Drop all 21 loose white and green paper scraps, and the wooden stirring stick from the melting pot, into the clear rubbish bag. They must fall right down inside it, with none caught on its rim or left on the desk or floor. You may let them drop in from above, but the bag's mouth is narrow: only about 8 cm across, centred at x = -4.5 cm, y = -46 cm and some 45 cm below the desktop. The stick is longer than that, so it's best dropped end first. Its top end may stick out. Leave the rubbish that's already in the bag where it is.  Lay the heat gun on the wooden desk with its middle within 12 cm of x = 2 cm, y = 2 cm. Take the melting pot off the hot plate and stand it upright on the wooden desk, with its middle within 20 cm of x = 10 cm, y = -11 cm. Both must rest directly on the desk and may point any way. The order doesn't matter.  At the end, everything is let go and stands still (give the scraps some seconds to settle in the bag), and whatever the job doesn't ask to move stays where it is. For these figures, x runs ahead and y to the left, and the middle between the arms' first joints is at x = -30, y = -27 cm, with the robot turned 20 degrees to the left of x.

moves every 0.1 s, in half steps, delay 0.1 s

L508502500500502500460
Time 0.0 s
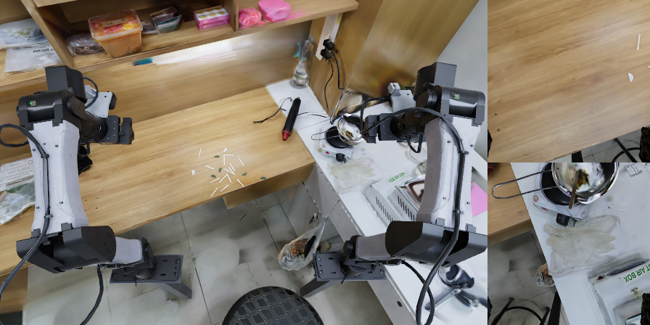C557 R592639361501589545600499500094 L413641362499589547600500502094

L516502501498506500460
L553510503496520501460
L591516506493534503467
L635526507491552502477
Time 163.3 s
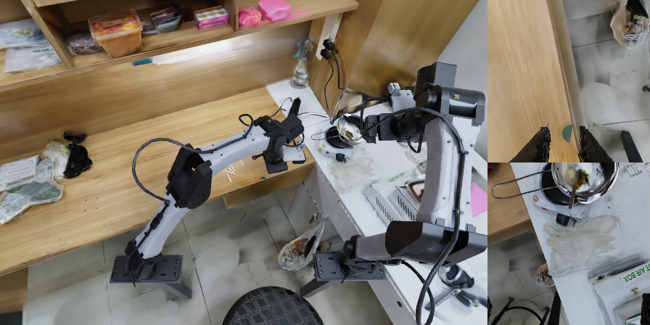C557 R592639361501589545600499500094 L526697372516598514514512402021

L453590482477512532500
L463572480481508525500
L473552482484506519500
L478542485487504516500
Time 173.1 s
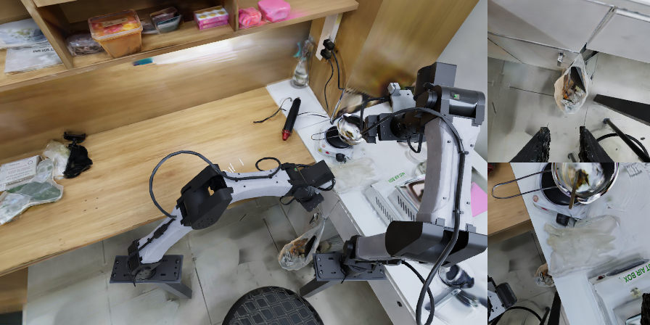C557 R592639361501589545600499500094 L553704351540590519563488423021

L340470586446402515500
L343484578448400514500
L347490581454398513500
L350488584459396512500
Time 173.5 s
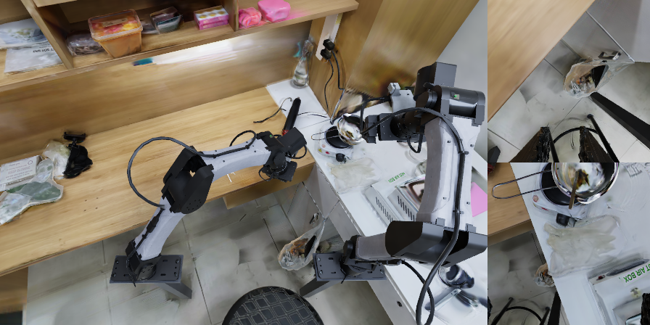C557 R592639361501589545600499500094 L529703368524596516593482468021

L356486585465396511500
L357494581467398512500
L366522565468406518500
L376550548465416521500
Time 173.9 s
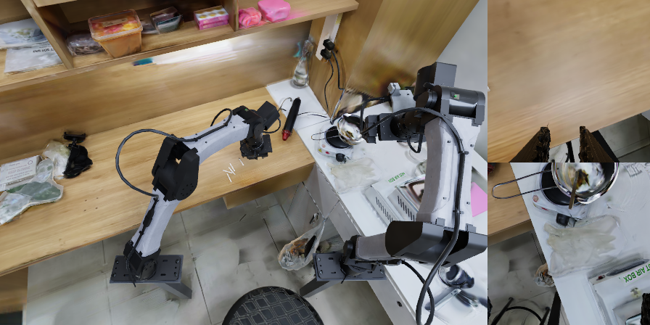C557 R592639361501589545600499500094 L510696387518597517596479519021

L407580518464440525500
L428590493466460526500
L451572478473478521500
L464550478480486516500
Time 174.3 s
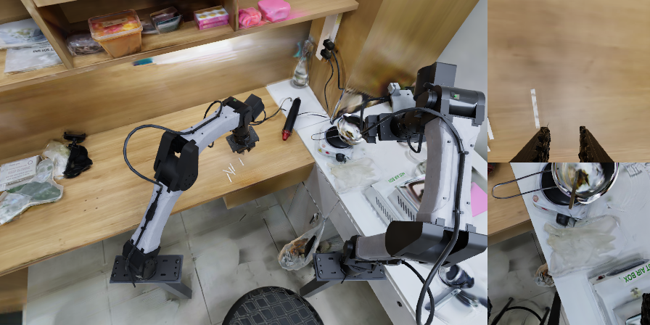C557 R592639361501589545600499500094 L501705391508599509589488543021

L471532482485492513500
L473530482487494514500
L473530482487496514500
L473530482487496514500
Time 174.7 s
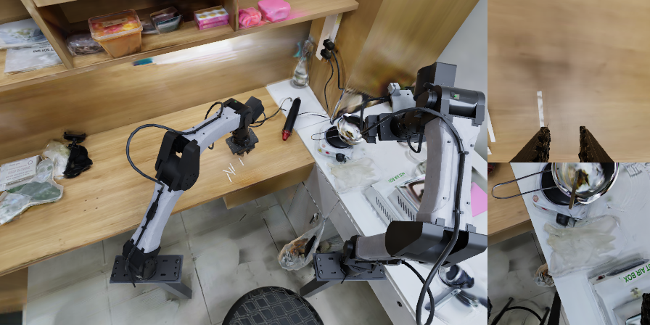C557 R592639361501589545600499500094 L500705391508599509589489545021

L473530482487496514500
L473530482487496514500
L477526483487496512500
L484516489490498508500
L491504494495498503500
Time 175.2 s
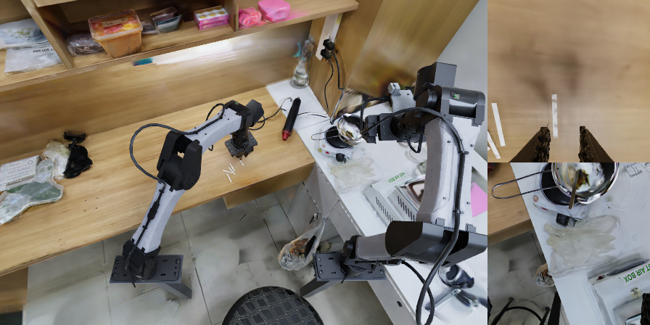C557 R592639361501589545600499500094 L498709389503600504589495546021

L494498499
L496496501
L498496502
L498496502
L498496502
hold
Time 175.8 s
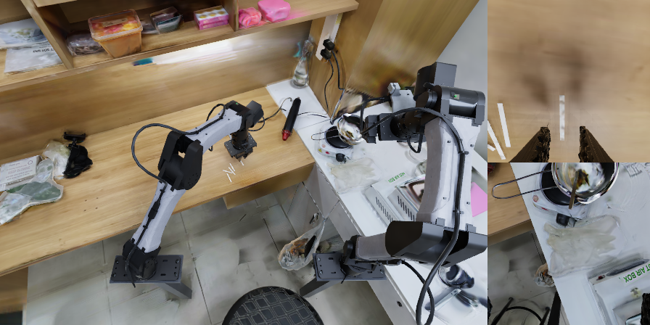C557 R592639361501589545600499500094 L497709389502600503588497547021

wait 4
L505506497
L507514495498500502500
L505522495
L505528495495500503500
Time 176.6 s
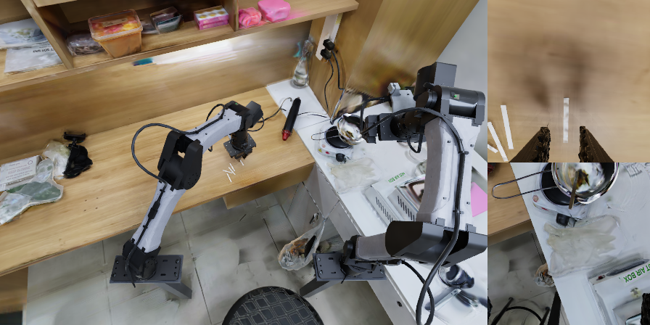C557 R592639361501589545600499500094 L497710389502600502588497547021

L505534495495502503500
L505538495495502505500
L505536495495502505500
L505532495495502503500
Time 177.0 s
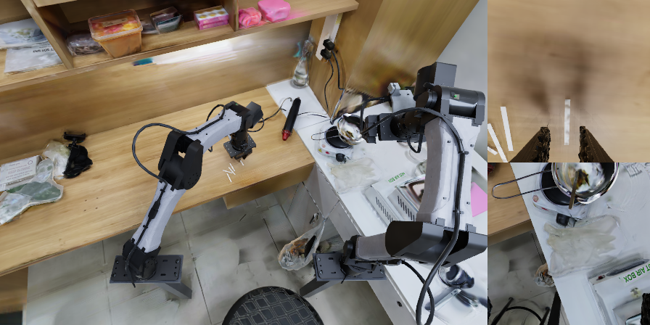C557 R592639361501589545600499500094 L497712388501600501588499547021

L507526497
L507522497
L507522497
L507520497
L507520497
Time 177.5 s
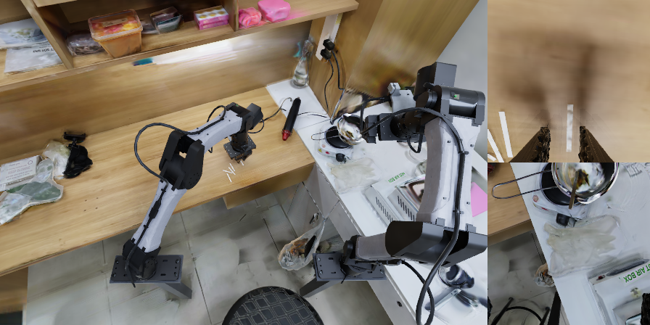C557 R592639361501589545600499500094 L496713388500600500588500547021

L506514501
L505504503
L504504503
L504504503
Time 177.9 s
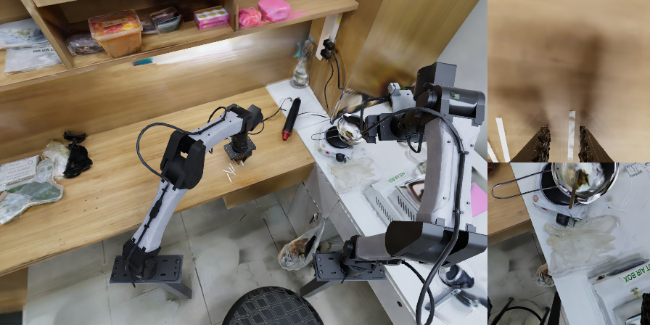C557 R592639361501589545600499500094 L496714388500600500588501547021

L502504502
L502504502
L502504500
L502504500
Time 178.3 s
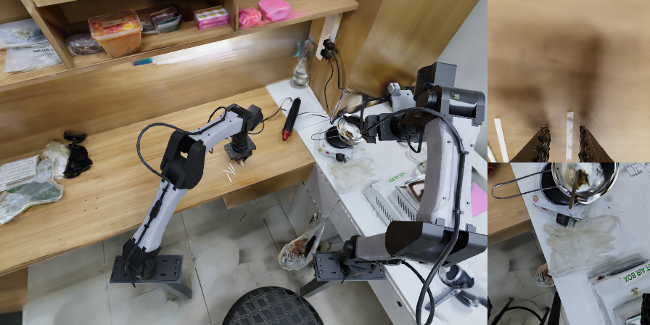C557 R592639361501589545600499500094 L497714388500600500588500547021

L502504500500500500478
L502504500500500500478
L500502498500500500494
hold
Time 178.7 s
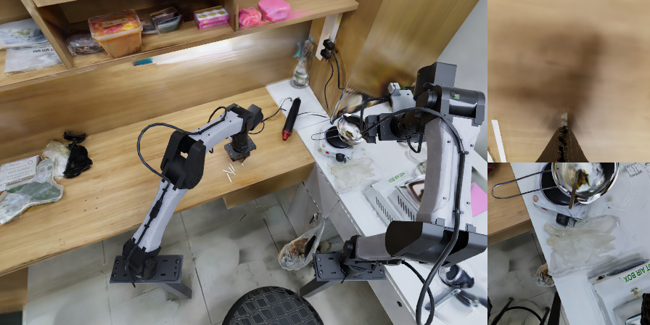C557 R592639361501589545600499500094 L497714389500600500588500547002

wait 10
L498494498500500500508
L498484498
L515448485508512491500
L535410470515524485500
L585404434521558478500
L636398405524590470500
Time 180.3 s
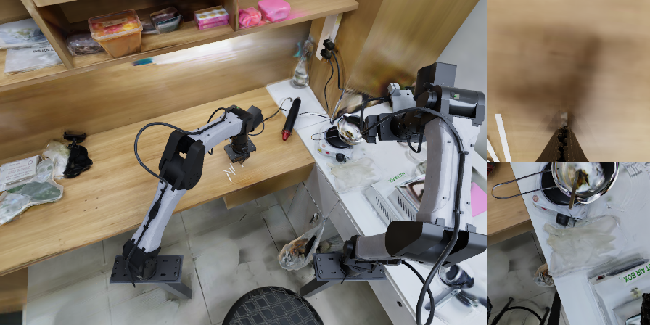C557 R592639361501589545600499500094 L499713384501600501592499540002

L673402393532612464500
L684412389534620462500
L680430390536622463500
L677440395540622463500
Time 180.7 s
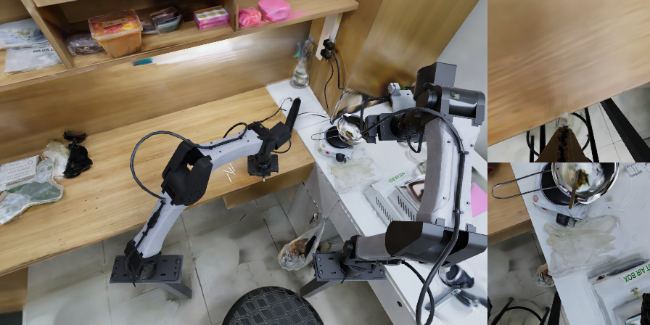C557 R592639361501589545600499500094 L525709364514599508598488482002

L675460395544620464500
L681474396548620463500
L673492403550612465500
L663510413551604470500
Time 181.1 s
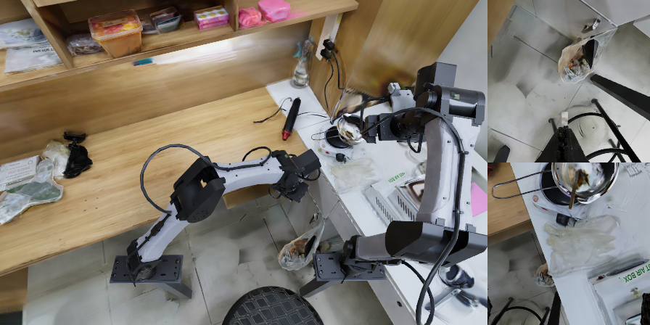C557 R592639361501589545600499500094 L550709344533594512568485428002

L630518435546582477500
L606506459541564480500
L582474488531542480500
L568450506523526476500
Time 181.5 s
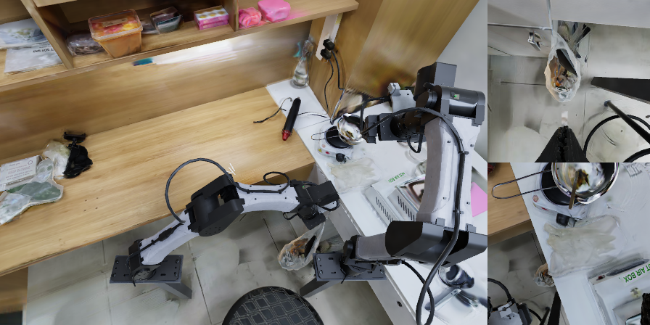C557 R592639361501589545600499500094 L563721331539591511536496407002

L554440515517514479500
L542444517512508482500
L538446514509506484500
L534452513509504486500
